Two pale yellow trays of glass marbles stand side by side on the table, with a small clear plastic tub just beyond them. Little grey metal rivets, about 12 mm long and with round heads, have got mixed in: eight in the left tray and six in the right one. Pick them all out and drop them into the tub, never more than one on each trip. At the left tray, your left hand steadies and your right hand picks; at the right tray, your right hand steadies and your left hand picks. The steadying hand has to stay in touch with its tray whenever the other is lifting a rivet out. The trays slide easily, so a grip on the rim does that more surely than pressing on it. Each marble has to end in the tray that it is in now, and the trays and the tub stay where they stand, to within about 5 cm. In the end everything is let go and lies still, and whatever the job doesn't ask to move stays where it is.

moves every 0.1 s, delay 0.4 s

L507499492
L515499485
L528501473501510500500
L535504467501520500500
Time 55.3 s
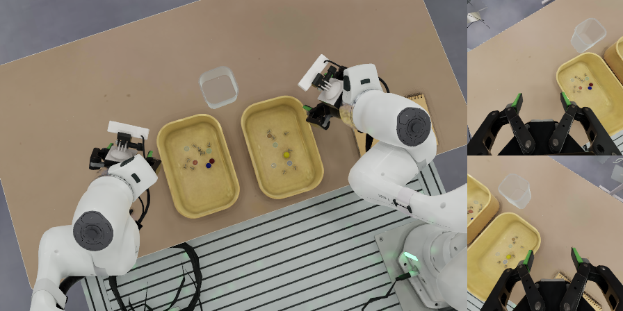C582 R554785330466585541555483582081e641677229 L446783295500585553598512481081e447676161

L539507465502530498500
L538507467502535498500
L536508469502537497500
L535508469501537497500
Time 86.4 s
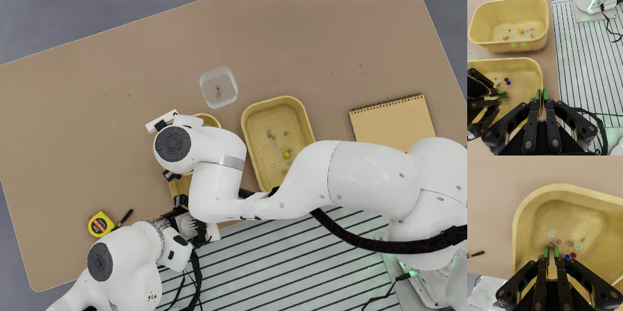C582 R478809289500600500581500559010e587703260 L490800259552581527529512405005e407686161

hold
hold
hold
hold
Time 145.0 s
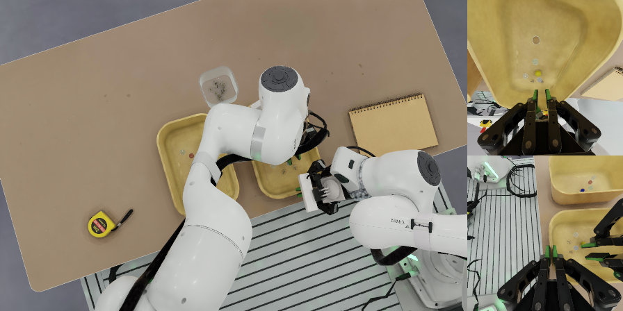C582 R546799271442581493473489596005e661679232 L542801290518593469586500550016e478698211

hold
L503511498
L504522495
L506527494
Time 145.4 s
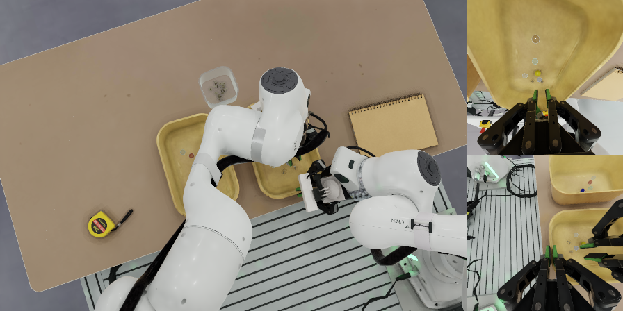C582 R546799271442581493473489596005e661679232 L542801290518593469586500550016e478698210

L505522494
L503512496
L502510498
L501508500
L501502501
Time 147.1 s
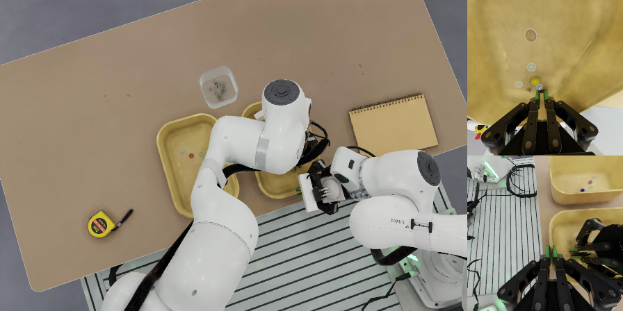C582 R546799271442581493473489596005e661679232 L544809288519593469586500551007e480700211

L459481544507500505494
L458487545509500506494
L457494544511501507494
L455499546511501507494
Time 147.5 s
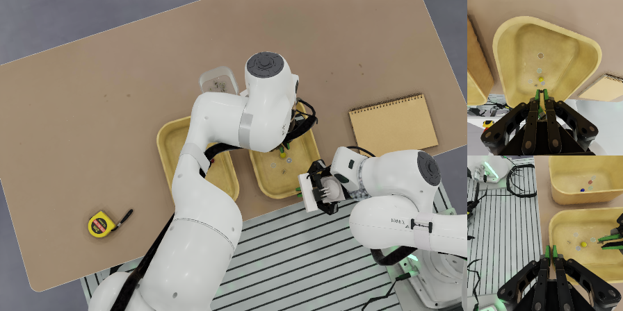C582 R546799271442581493473489596005e661679232 L534796299518594471586500551007e476699213

L456506544511500507494
L458509542510500506494
L467514534508500505494
L473517528506500504494
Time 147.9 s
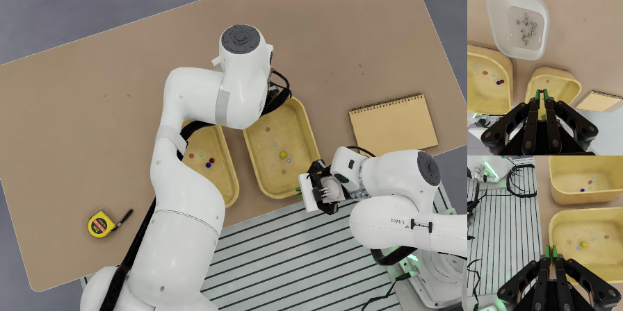C582 R546799271442581493473489596005e661679232 L516791318510598484586500550007e473701217

L484518518504500503494
L490517511503500502494
L496510504
L498503501
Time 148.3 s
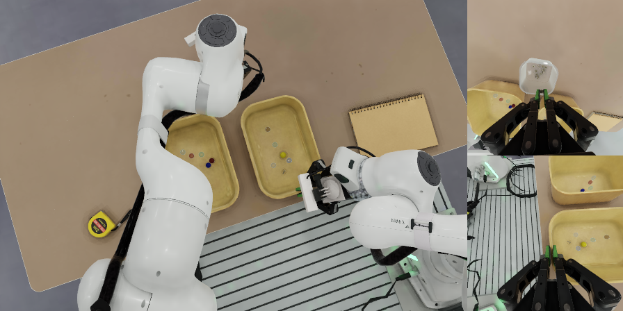C582 R546799271442581493473489596005e661679232 L500795334502600497586500551007e471704221

hold
hold
hold
hold
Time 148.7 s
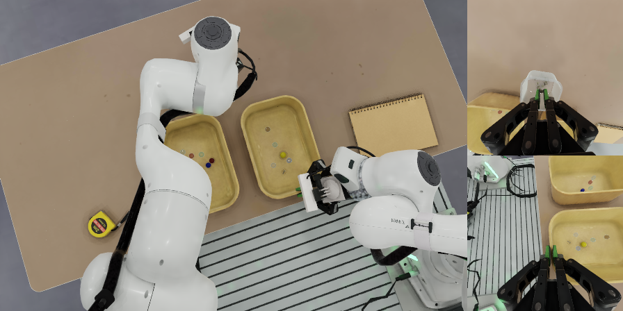C582 R546799271442581493473489596005e661679232 L496801338500600500586500551007e471707223

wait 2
L500499500500500500514
L500498500500500500510
L504489496499501500510
L508480491
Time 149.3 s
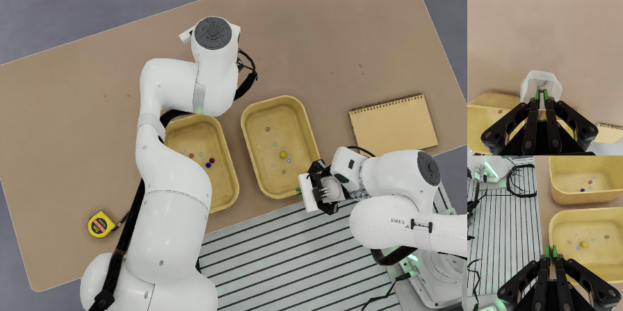C582 R546799271442581493473489596005e661679232 L496800338500600500586500551007e471706223

L522475476496504498500
L532478464494506496500
L541487453490509495500
L542493451489510494500
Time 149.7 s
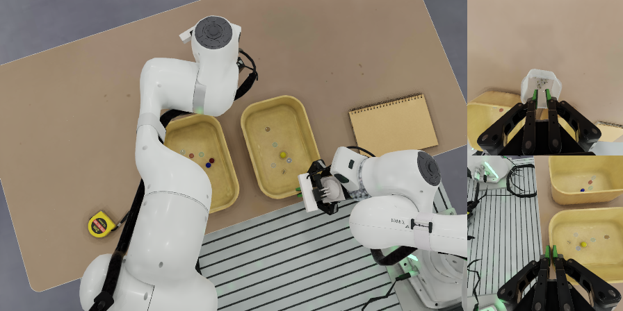C582 R546799271442581493473489596005e661679232 L497798336500600499587500550016e471705222

L543500450487511494500
L543503450488511495500
L541509452488510496500
L539513454490509496500
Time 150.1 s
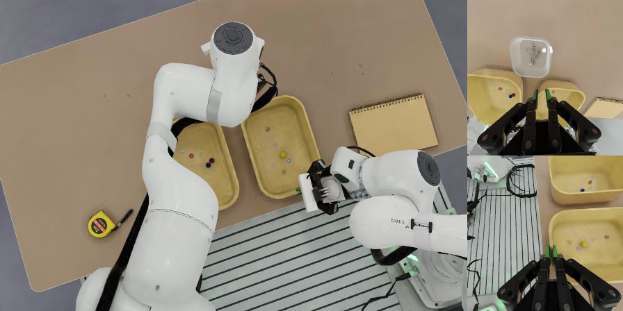C582 R546799271442581493473489596005e661679232 L511790321504599488591501541016e472700216

L529518464493506497500
L522520471496503498500
L513518482
L508516488
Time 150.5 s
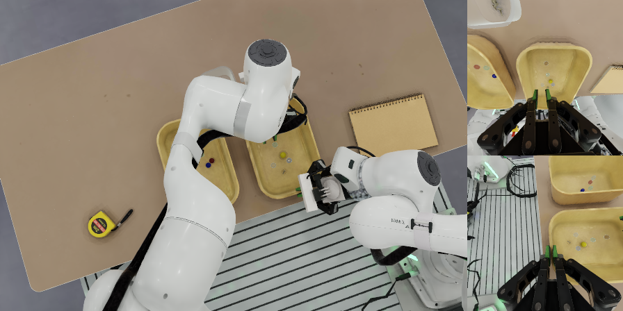C582 R546799271442581493473489596005e661679232 L530793297507595468597501524016e475699214

L502508496
L502503499
L502499501
L502499501
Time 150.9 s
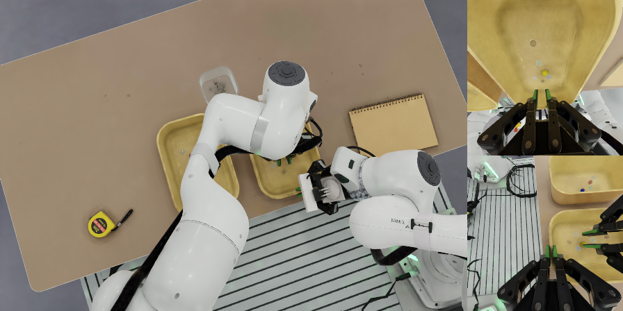C582 R546799271442581493473489596005e661679232 L536800289507593465598501521016e477699212

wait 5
L502511497
L503521493
L503526491
L502521492
L500512494
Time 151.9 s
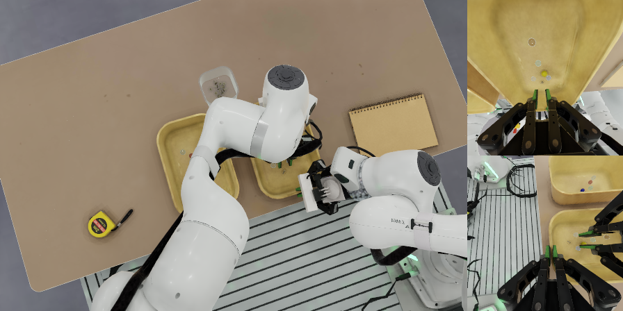C582 R546799271442581493473489596005e661679232 L536801288508593465598500521016e477699212

L500509496
L500505498
hold
hold
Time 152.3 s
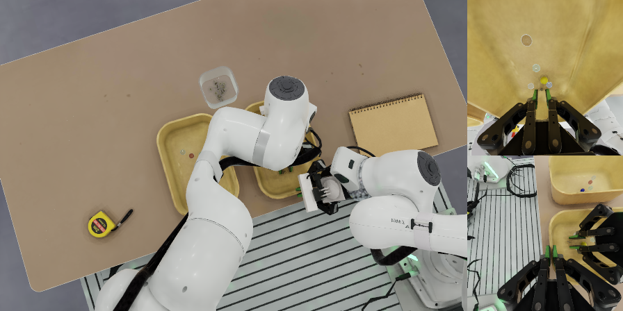C582 R546799271442581493473489596005e661679232 L538810285508593465598500522016e478700213

hold
L500499500500500500484
L500499500500500500484
L500499500500500500486
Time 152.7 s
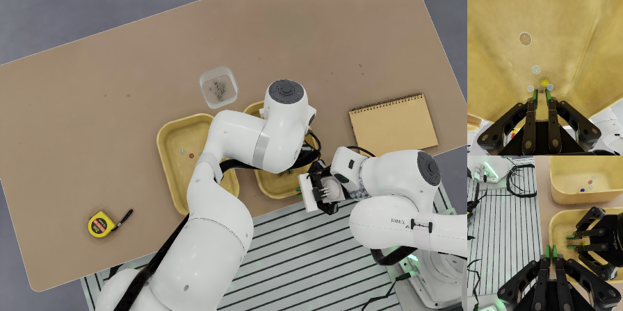C582 R546799271442581493473489596005e661679232 L538812284508593465598500522016e478700213

L499499500500500500494
L498490504500500500494
L497481508500500500494
L490469518
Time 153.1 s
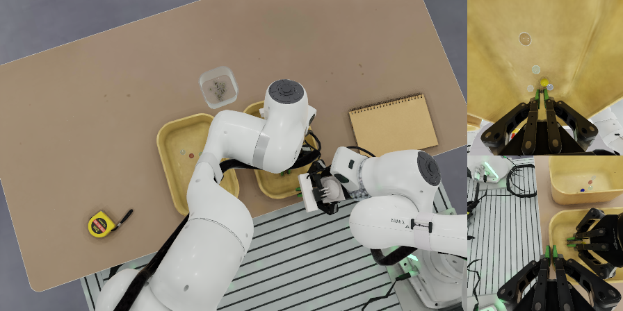C582 R546799271442581493473489596005e661679232 L538812284508593465598500521006e478700213

L483465527
L473467538502501502494
L469472544504501502494
L465481547507500503494
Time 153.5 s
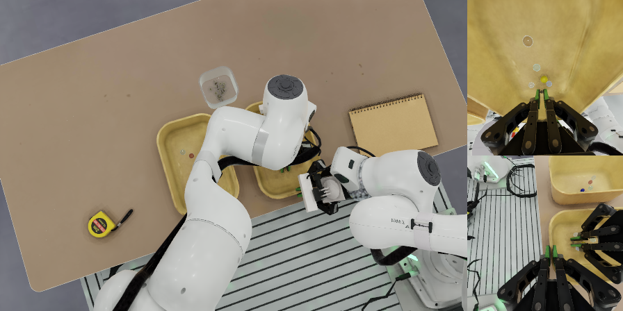C582 R546799271442581493473489596005e661679232 L536805288508593465598499522006e477700213

L462486548509500503494
L460493548512501503494
L461499548513500503494
L461506545512500503494
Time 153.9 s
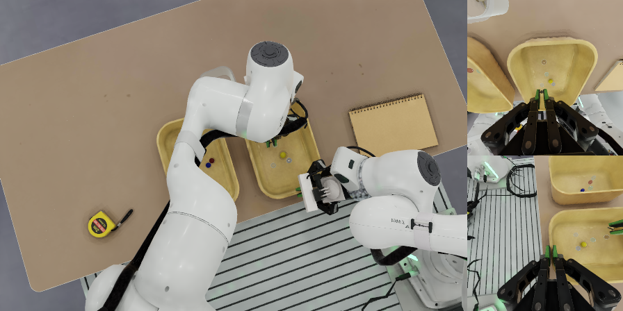C582 R546799271442581493473489596005e661679232 L526794303507595470598500521006e474701216

L463510543511500503494
L470515536509500502494
L475517529507500502494
L485518517504500501494
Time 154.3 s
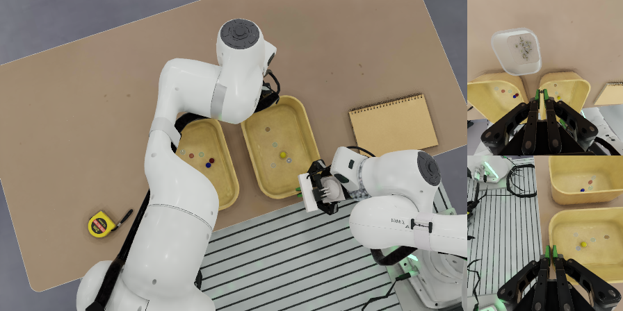C582 R546799271442581493473489596005e661679232 L507791325503599488598500521006e471703220

L491518510503500501494
L497510503
L499503502
hold
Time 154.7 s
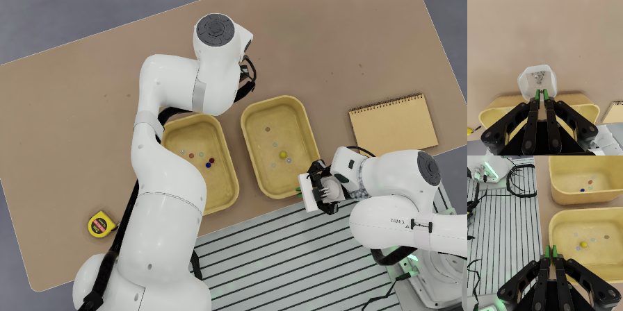C582 R546799271442581493473489596005e661679232 L498797336501600498598500522006e469705223

hold
hold
hold
hold
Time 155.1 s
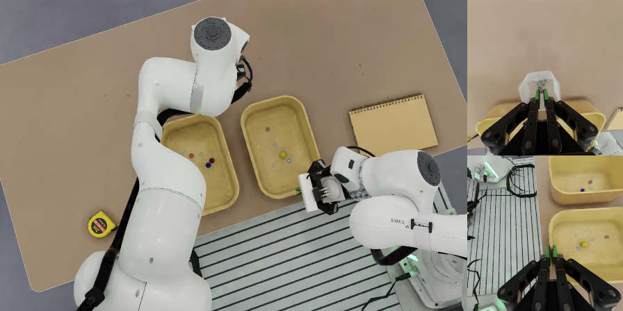C582 R546799271442581493473489596005e661679232 L496800338500600500598500522006e469706224

hold
R500501500500500499530 L500499500500500500524
R500501500500500499530 L500497500500500500524
R500500500500500500528 L500489500500500500524
R497494501500500502519 L500481500500500500515
R502484501500500501510 L499470499500500500506
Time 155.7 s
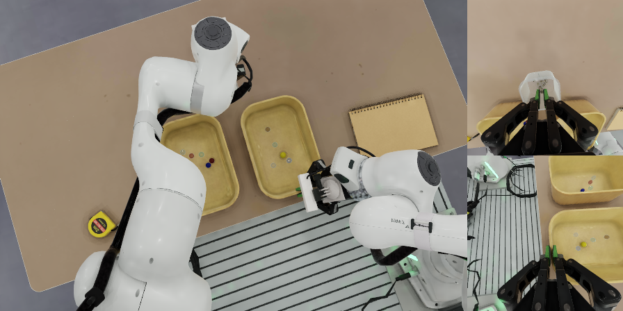C582 R546799271442581493473489596006e661679232 L496800338500600500598500521006e469706224

R507475501 L499465499
R513464502 L499467499
R515462501 L500471499
R511470501 L500481500
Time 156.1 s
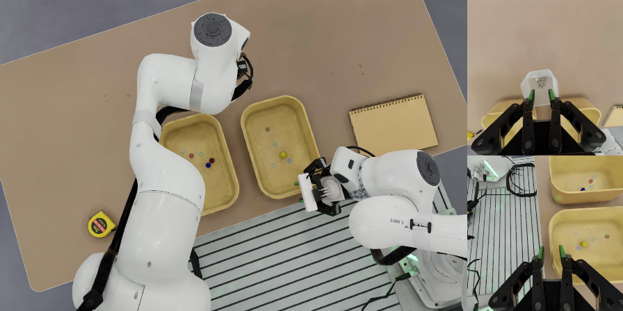C582 R546799271442581493472489596034e662680230 L496795338500600500598500521031e469705223

R508478500 L500484500
R503491500e502505484 L500493500
R501496500e498502491 L500498500
hold
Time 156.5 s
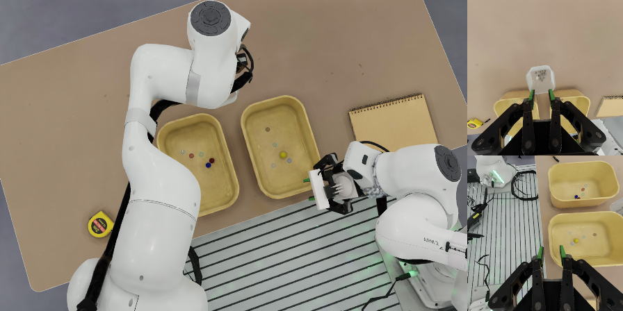C582 R550786271442581493472489595035e674686216 L496782338500600500598500521031e467703221

hold
hold
hold
hold
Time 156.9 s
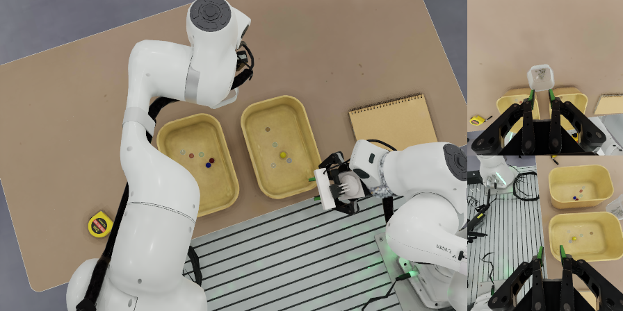C582 R552782271442581493473489596035e676689209 L496779338500600500598500521031e467703221

hold
hold
hold
hold
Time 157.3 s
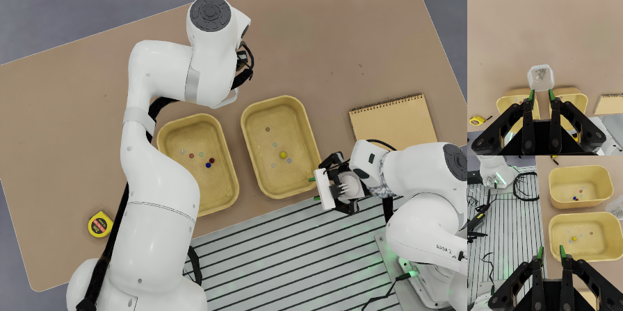C582 R552782271442581493472489596035e676689209 L496779338500600500598500521031e467703221

hold
hold
hold
hold
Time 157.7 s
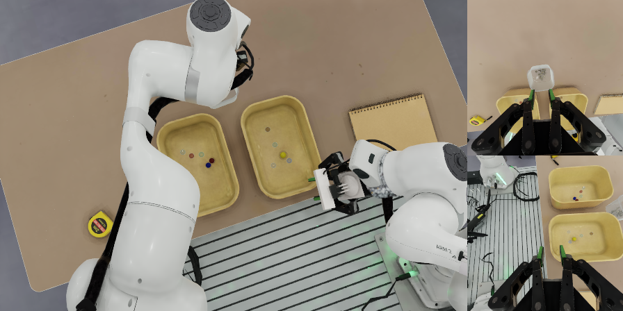C582 R552782271442581493472489595035e676689209 L496779338500600500598500521031e467703221

hold
hold
hold
hold
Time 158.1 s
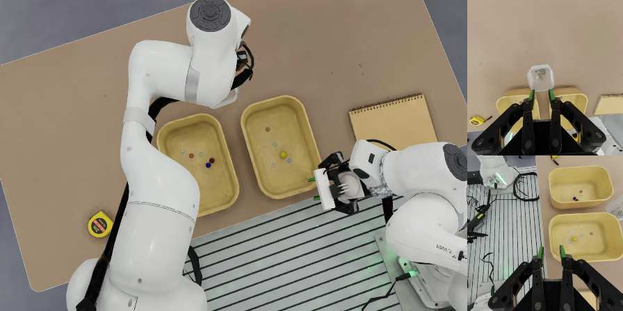C582 R552782271442581493472489595035e676689209 L496779338500600500598500521031e467703221

done
